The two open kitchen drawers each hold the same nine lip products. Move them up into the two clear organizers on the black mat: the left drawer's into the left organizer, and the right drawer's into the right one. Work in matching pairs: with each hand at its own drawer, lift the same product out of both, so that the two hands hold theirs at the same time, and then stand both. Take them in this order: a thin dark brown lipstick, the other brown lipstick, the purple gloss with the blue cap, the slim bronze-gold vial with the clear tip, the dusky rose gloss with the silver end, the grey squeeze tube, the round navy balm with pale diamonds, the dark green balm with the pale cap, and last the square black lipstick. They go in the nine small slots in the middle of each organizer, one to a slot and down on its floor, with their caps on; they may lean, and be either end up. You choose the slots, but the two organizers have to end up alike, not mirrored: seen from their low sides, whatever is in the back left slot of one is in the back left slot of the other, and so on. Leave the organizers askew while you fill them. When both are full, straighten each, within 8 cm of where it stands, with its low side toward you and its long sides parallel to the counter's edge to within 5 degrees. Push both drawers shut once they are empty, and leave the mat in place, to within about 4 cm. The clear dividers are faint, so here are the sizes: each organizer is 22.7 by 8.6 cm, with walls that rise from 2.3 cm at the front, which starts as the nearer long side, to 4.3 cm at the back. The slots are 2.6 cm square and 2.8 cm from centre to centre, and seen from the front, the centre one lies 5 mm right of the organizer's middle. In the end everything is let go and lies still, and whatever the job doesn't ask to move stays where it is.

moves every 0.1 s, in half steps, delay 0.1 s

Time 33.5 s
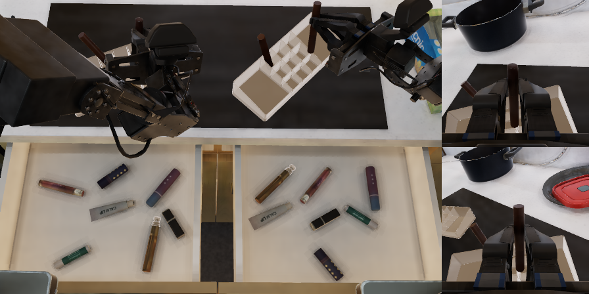C567 R544669387429517569571519568012 L470670378465526590592525529013

R480500524511496504490 L494494532513494499490
R481500523511498504490 L495494530511494498490
R477504521509498504490 L492494531511494498490
R475500520509496504490 L489496530511494498490
R478502519509496504490 L489496530511494500490
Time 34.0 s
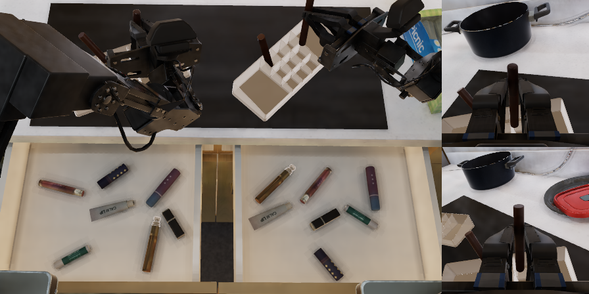C567 R541669390428511569569518570012 L469670382461520590591523534013

R479500522509498504490 L489496530511494500490
R484500515507498503490 L494492526509496499490
R483500511506498502490 L497492518507496498490
R488496510 L498492516507498498490
R490498509 L499492515
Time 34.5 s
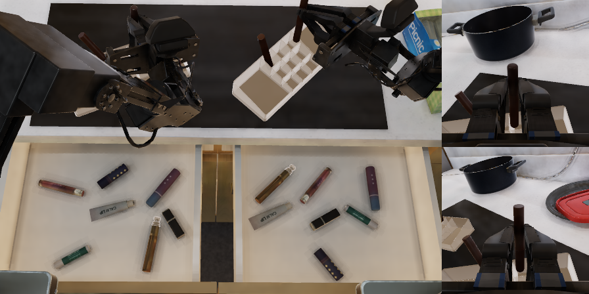C567 R539670392428507569569518571012 L468671385459517590590522537013

R489498506 L497492514
R488498508 L499492515
R490498505 L498496510
R494498504 L498496506
L499496504
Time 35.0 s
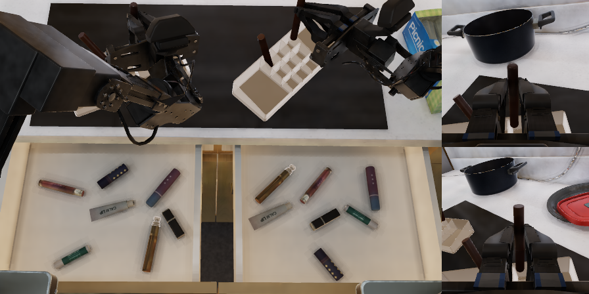C567 R538670393427506568568517571012 L468670386459515590590521538013

hold
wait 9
R500502500 L502502501499500497490
R498504499501498498490 L500502500500498496490
R498512499 L499510502
R500516500 L499514502
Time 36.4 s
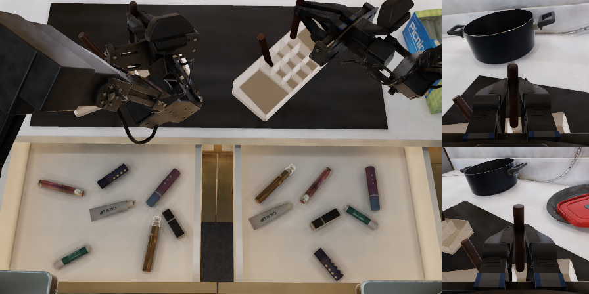C567 R538670393427506568568516572012 L467670386459515590590519538013

R500522500 L497520501
R498524499 L496522500
R499528497 L496528500
R499528497 L498528499
R499524497 L496526499
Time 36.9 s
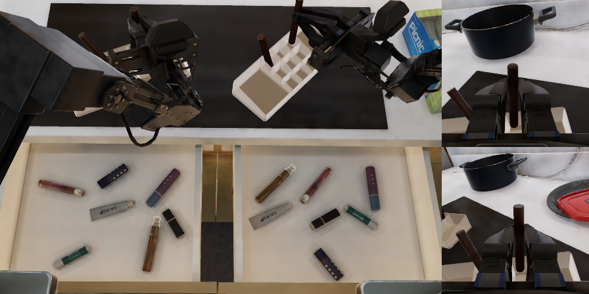C567 R538674393427506568568516572012 L467675386458516589590519539013

R499516497 L496516499
R499514497 L500512500
R499516497 L497514501
R499516497 L497516501
R497518497 L498518499
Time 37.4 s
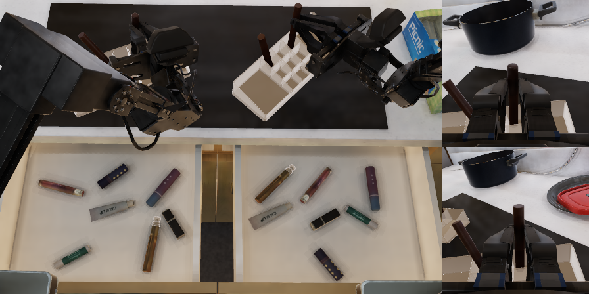C567 R538678393427506568568516572012 L467678386458516589590519539013

R496516499 L496516499
R498510499 L498508499
R500506500 L497504501
R500502500 L497502501
hold
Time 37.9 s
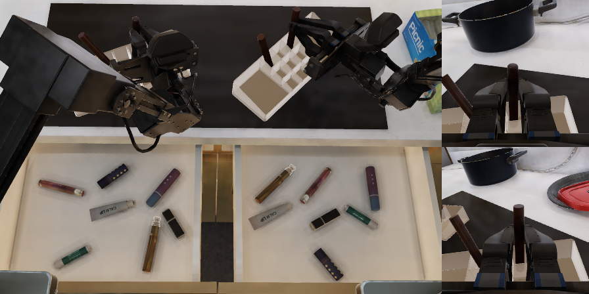C567 R537680393427506568568516572012 L467680386458516589590519539013

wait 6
R501500498500500500514 L501502498500500500514
R501500498500500500507 L498502499500500500506
hold
hold
hold
hold
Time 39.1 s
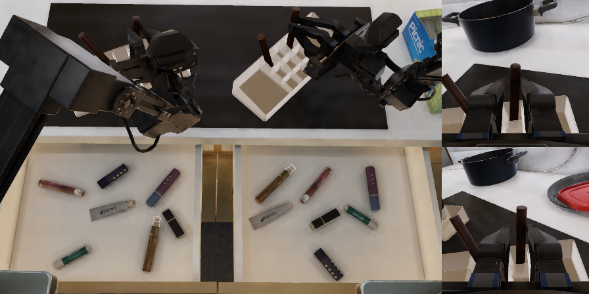C567 R537680393427506568568516572019 L467681386458516589590519539019

hold
R511500487 L508496486
R523496479 L515492472
R534486472 L522486459
R543474478 L529480458
R540464485 L531472463
